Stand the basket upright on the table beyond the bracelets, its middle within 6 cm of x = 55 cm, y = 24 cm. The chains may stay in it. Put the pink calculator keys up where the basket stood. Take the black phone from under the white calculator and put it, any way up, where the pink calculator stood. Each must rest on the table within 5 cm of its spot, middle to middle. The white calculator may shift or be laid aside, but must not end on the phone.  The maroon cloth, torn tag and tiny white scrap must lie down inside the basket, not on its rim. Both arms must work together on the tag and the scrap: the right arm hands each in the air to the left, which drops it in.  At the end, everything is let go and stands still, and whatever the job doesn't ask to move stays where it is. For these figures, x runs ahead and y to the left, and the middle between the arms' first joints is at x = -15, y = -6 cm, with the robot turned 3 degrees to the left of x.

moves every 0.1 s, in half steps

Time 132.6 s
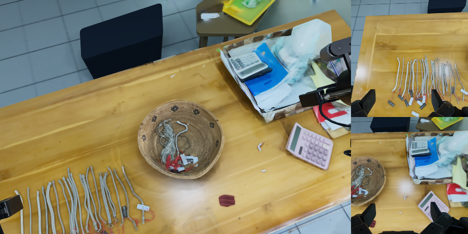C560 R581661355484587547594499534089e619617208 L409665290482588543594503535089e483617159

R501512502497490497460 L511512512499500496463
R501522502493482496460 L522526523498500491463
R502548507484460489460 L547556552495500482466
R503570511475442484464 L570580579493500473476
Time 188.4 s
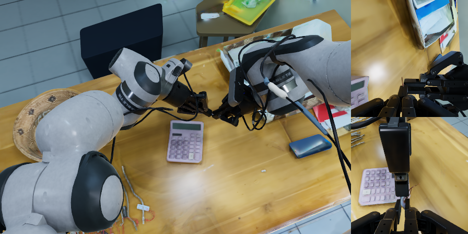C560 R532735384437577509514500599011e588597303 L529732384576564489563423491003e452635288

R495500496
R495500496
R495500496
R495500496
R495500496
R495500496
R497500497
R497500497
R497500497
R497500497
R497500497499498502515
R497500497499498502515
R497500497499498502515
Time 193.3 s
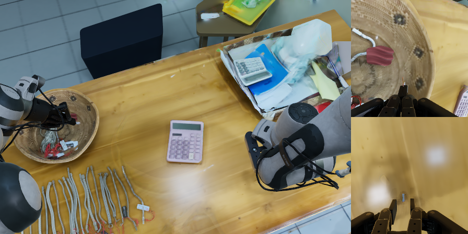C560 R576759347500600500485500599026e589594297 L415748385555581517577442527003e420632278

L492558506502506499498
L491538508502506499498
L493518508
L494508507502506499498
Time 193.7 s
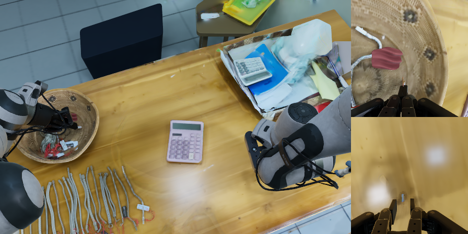C560 R576759347500600500485500599026e589594297 L415754385556581517577442527002e419637280

L494502505502506499534
L498502501502506499534
L498502499502506499531
L499504498502506499521
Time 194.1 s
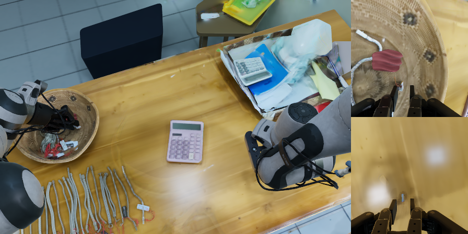C560 R576759347500600500485500599026e589594297 L414754386555581518577442526028e419637280

L499504498501504498512
hold
hold
L503498497
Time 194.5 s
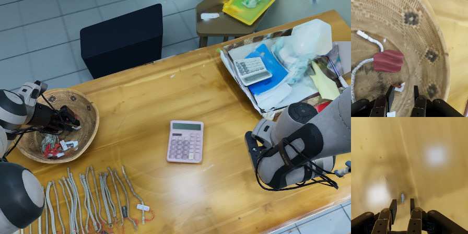C560 R576759347500600500485500599026e589594297 L414755386556581517577442525036e419638280

L502496499
L502496499
L502496499
hold
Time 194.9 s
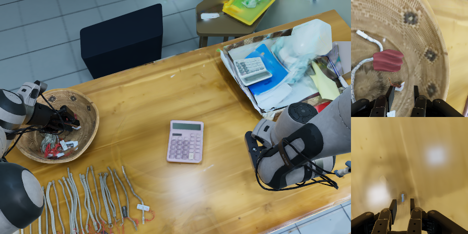C560 R576759347500600500485500599026e589594297 L414754386556581517577441524036e418638280

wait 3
L493490496
L481482492
L468460488
L456440485
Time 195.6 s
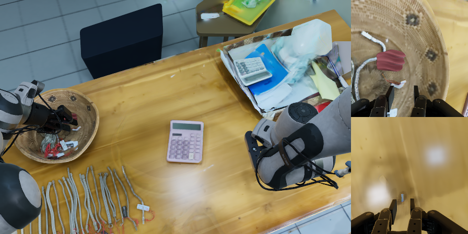C560 R576759348499600500485500599026e589594297 L411752385557580517577441524036e417637279

L463420485
L473408486
L486420490
L498436491
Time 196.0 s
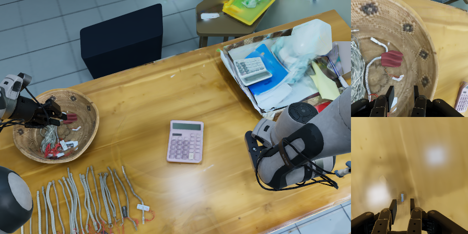C560 R576759347499600500485500599026e589594297 L407742385557580518577440523036e416634277

L503462490
L505482489
L505494489
L505496489
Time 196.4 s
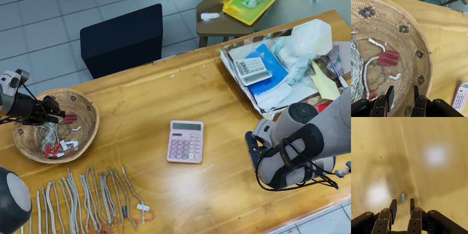C560 R576759347499600500485500599026e589594297 L407739385557580518577440523036e417632276

L505496489
L503494490
L502494494
L499496498
